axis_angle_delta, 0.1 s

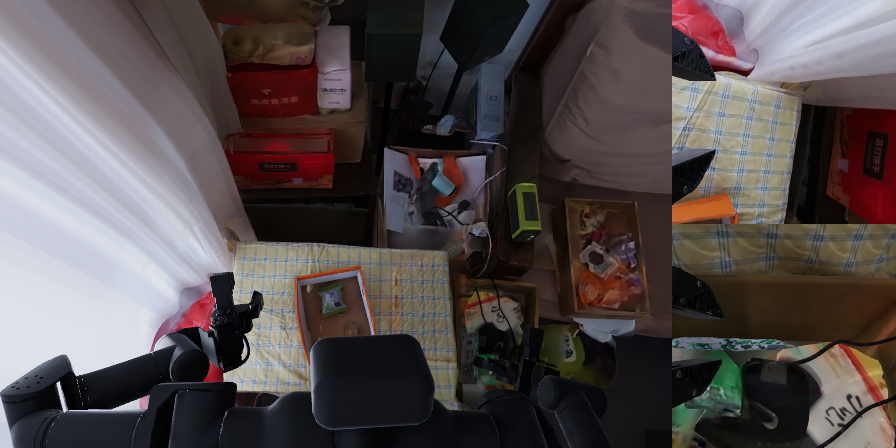R 199 -386 -80, 29 34 -90, -9 -92 -37, 38. L 308 269 138, 56 4 -83, 16 -99 6, 64. Camera 36 45 1410, 35 0 -94, 4 -100 1

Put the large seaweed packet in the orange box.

right position: 0.2 0.3 -0.5; rotation: -0.92 0.30 -0.26 1.7; gripper: 3.2
left position: 0.0 0.0 0.0; gripper: 6.5
